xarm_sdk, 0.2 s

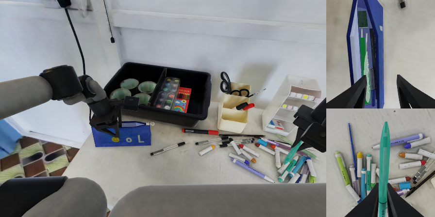R 280 -286 143, -13 17 -98, 76 65 1, 10. L 383 213 80, -12 -26 -96, -99 -2 13, 39. Base. Camera 63 61 512, 69 0 -72, -1 -100 -1
right.set_servo_cartesian([279.7, -286.1, 143.1, 179.4, -12.3, 131.1])
right.set_gripper_position(92)
left.set_servo_cartesian([382.9, 212.9, 79.8, 172.5, -14.8, -86.8])
left.set_gripper_position(365)
base.move(0.0, 0.0, 0.0)

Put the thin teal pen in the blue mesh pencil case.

right.set_servo_cartesian([290.8, -234.7, 145.2, 179.3, -14.2, 125.2])
right.set_gripper_position(0)
left.set_servo_cartesian([382.0, 212.6, 79.5, 172.4, -14.9, -86.9])
left.set_gripper_position(381)
base.move(0.2, 0.1, 0.1)
